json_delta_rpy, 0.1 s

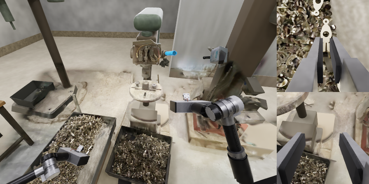R 654 -224 571, 80 1 -60, 1 -100 0, 32. L 566 336 216, 49 -19 -85, -36 -93 0, 7. Base. Camera 140 0 1038, 80 0 -60, 0 -100 0

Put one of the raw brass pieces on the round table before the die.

{"right": {"grip": 0.39}, "left": {"position": {"x": 0.3, "y": -0.1, "z": 9.4}, "grip": 0.03}}
